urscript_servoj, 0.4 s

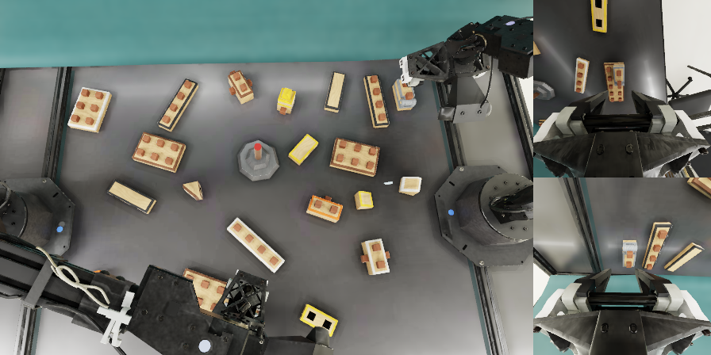R joints -66 -11 46 -8 41 -154, 281 -354 76, 26 2 -97, -6 100 1, 51. L joints -23 24 -14 -1 82 -1, -178 37 131, 1 4 -100, -93 36 1, 50. Camera -120 -7 704, 29 -2 -96, -3 -100 1
servoj([-1.1454, -0.1834, 0.7972, -0.1317, 0.7172, -2.6845]) # right
rq_move(39) # right
servoj([-0.3929, 0.4220, -0.2362, -0.0126, 1.4230, -0.0204]) # left
rq_move(46) # left

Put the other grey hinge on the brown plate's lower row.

servoj([-1.1176, -0.1868, 0.8138, -0.1414, 0.7176, -2.6464]) # right
rq_move(44) # right
servoj([-0.3890, 0.4291, -0.2317, -0.0114, 1.4264, -0.0210]) # left
rq_move(44) # left
